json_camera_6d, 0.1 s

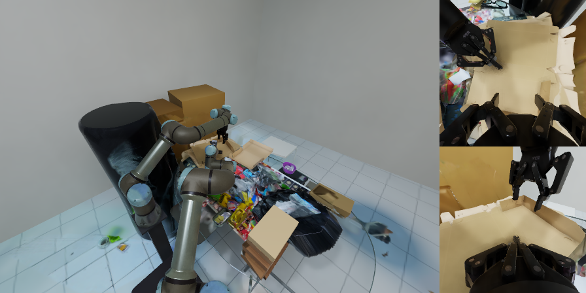R -31 47 1409, 12 6 99, 99 9 -12, 0. L 13 -47 1466, -15 88 44, -52 -45 73, 85. Camera 933, 0 -82 -57
{"right": {"position": [-0.031, 0.047, 1.409], "rotation": [0.094, -0.994, 0.053, 0.989, 0.087, -0.121], "gripper": 0.000}, "left": {"position": [0.013, -0.047, 1.466], "rotation": [-0.843, 0.124, -0.523, -0.518, -0.450, 0.728], "gripper": 0.085}}

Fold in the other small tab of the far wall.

{"right": {"position": [-0.031, 0.052, 1.411], "rotation": [0.095, -0.993, 0.064, 0.989, 0.087, -0.120], "gripper": 0.000}, "left": {"position": [0.021, -0.043, 1.457], "rotation": [-0.793, 0.173, -0.584, -0.595, -0.425, 0.682], "gripper": 0.084}}
